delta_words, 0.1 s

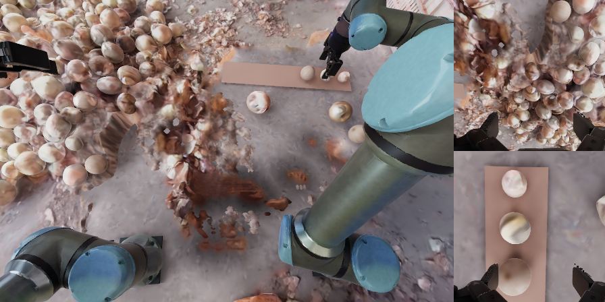R 372 639 569, -1 100 0, -8 0 -100, 88. L -361 307 269, -2 86 51, -100 2 -8, 88. Camera 735, 0 94 34, 100 0 0

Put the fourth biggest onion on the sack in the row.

R right 60 up 1 near 71 tipaway 0 open 1
